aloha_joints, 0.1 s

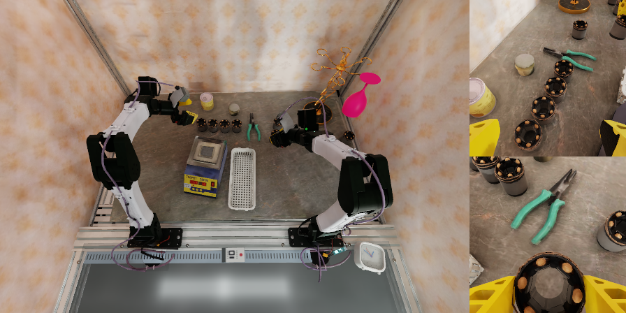R joints 8 94 56 -11 -23 -20, 405 -184 111, 55 46 -69, 61 -79 -4, 49. L joints 4 112 92 -34 54 49, 473 178 197, 36 -80 -47, -92 -40 -2, 77. Camera -115 3 852, 49 0 -87, 0 -100 0
[0.074, 1.957, 1.613, -0.599, 0.941, 0.857, 0.83, 0.132, 1.634, 0.977, -0.189, -0.394, -0.350, 0.52]

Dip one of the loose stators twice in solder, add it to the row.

[-0.002, 1.883, 1.608, -0.736, 0.869, 0.906, 0.84, 0.138, 1.561, 0.994, -0.256, -0.583, -0.450, 0.06]
